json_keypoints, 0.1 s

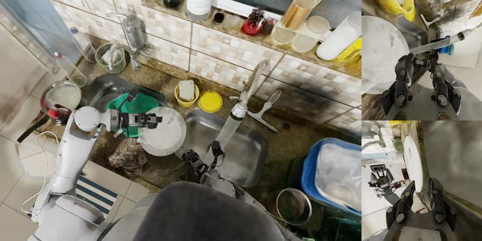R 337 92 40, 45 79 -42, -18 -38 -91, 33. L 380 232 156, 49 -78 -38, 1 -43 90, 40. Camera 175 41 872, 32 14 -94, 41 -91 0
{"right": {"points": [282.4, -2.8, 90.3, 341.2, 102.0, 64.5, 331.8, 81.8, 16.1]}, "left": {"points": [320.6, 326.2, 201.4, 380.1, 219.2, 183.6, 379.6, 245.1, 128.9]}}

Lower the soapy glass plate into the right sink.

{"right": {"points": [280.3, -3.9, 88.3, 339.1, 100.6, 61.9, 329.8, 81.1, 14.8]}, "left": {"points": [321.5, 325.2, 200.5, 381.0, 218.4, 182.1, 380.0, 243.8, 128.1]}}
